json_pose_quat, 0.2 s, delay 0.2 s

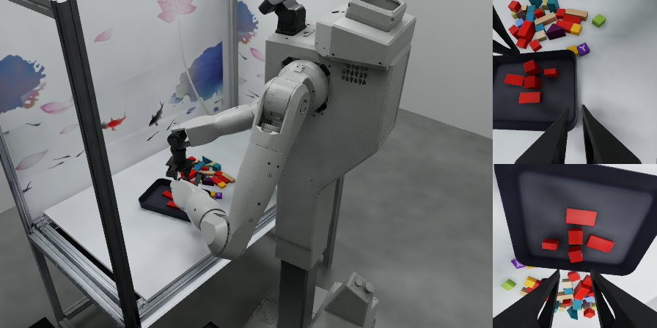R 578 12 102, 0 0 -100, 96 28 0, 46. L 435 91 92, 17 -60 -78, -99 -12 -12, 19. Base. Camera -519 1278 1311, 43 -71 -56, -86 -52 0
{"right": {"position": [0.578, 0.012, 0.102], "rotation": [0.002, -0.598, -0.801, 0.000], "gripper": 0.046}, "left": {"position": [0.435, 0.091, 0.092], "rotation": [0.176, 0.694, -0.638, 0.282], "gripper": 0.019}, "base": [0.000, 0.000, 0.000]}

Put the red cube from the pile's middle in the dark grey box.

{"done": true}
